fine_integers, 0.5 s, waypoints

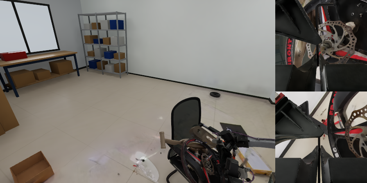R 258 21 242, -13 93 -34, 81 -10 -58, 4. L 251 54 242, 51 -70 -49, -55 17 -81, 4. Camera -65 853 1127, 81 -40 -43, -44 -90 0
25779,2102,24182,-16919,-9761,-5168,366,25069,5396,24179,-12320,22935,-15022,415

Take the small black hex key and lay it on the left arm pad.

25779,2102,24182,-16920,-9759,-5167,2160,25070,5396,24178,-12318,22938,-15024,0
